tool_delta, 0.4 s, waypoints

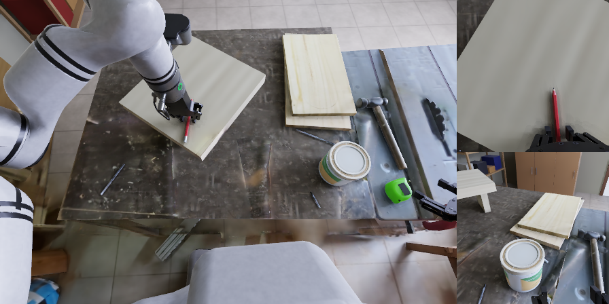R 460 504 114, -30 60 74, 92 -3 39, 62. L -101 486 293, 4 99 16, 99 -2 -12, 25. Camera 677, 0 92 38, 100 0 0

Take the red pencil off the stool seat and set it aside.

L500500501500500500475
